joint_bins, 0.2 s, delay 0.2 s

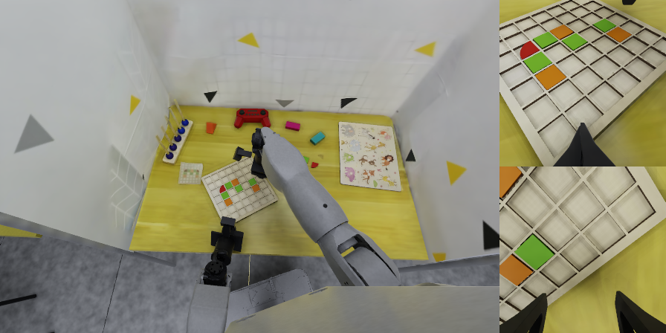R joints -10 1 11 74 84 -42 81, 539 -123 47, 0 0 -100, 85 -53 1, 57. L joints -23 10 -20 -91 -4 6 7, 390 38 23, 75 -42 -51, -50 -87 -1, 0. Torso joints -139. Base. Head -17 64. Camera 178 37 886, 42 -13 -90, -31 -95 -1

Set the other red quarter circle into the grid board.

129 123 123 129 124 133 128 164 128 128 128 128 128 128 128 0 128 128 128 128 128 128
